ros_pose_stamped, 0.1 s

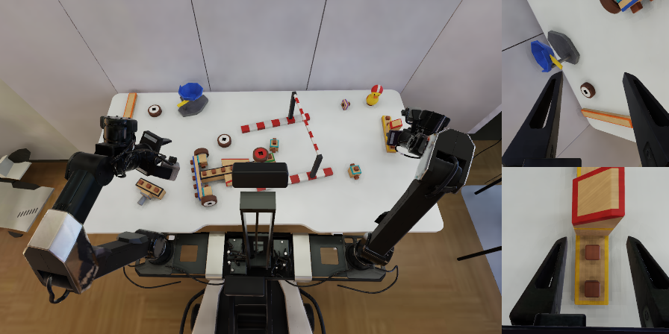R 399 -482 50, 70 -5 -71, -7 -100 0, 48. L 222 265 216, 62 -29 -73, -62 40 -68, 48. Camera -173 1 859, 47 3 -88, 3 -100 -2
right_pose: {position: {x: 0.3985, y: -0.4822, z: 0.0501}, orientation: {x: 0.924, y: -0.033, z: 0.381, w: 0.014}}
right_gripper: {position: 0.0483}
left_pose: {position: {x: 0.2222, y: 0.2653, z: 0.2165}, orientation: {x: -0.461, y: 0.807, z: -0.299, w: 0.214}}
left_gripper: {position: 0.0480}

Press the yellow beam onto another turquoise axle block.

right_pose: {position: {x: 0.3997, y: -0.4805, z: 0.0436}, orientation: {x: 0.925, y: -0.029, z: 0.378, w: 0.012}}
right_gripper: {position: 0.0482}
left_pose: {position: {x: 0.2223, y: 0.2653, z: 0.2163}, orientation: {x: -0.462, y: 0.808, z: -0.298, w: 0.213}}
left_gripper: {position: 0.0488}
